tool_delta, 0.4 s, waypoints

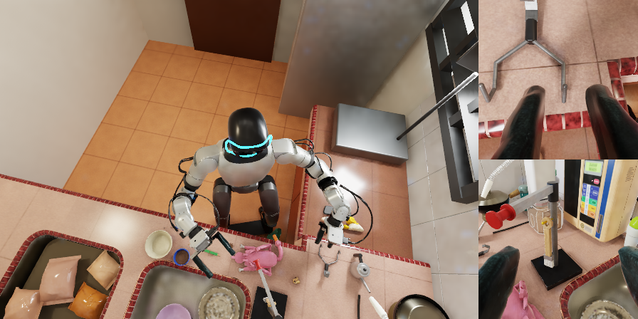R -56 783 23, 68 10 -73, -73 2 -68, 73. L 335 984 101, -22 74 -63, -95 -1 32, 31. Camera 1127, 0 90 43, 100 0 0

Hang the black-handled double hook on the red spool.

R500500500 L503501542500500500499
